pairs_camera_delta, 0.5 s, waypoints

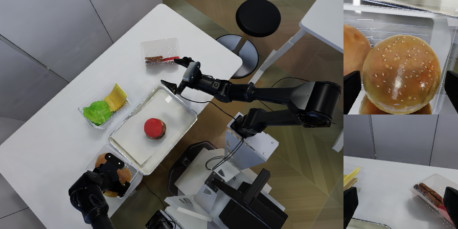R -5 -170 632, -86 -41 30, 48 -86 20, 99. L -221 261 650, 8 29 95, 85 48 -22, 94. Camera 759, 1 -24 -97

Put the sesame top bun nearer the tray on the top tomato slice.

R: position x=+0 y=+0 z=+0 grip=+1 | L: position x=+0 y=+0 z=+1 rotation rx=+0.1 ry=-0.1 rz=+0.0 grip=-9
